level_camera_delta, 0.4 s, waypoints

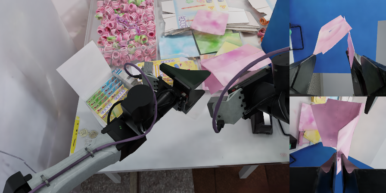R 180 487 344, -39 54 74, -25 -84 48, 9. L 80 517 356, 72 2 69, 7 -100 -4, 86. Camera 855, -11 84 53, 99 13 0

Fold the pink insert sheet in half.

R500500500500500500491 L493494496502497497501
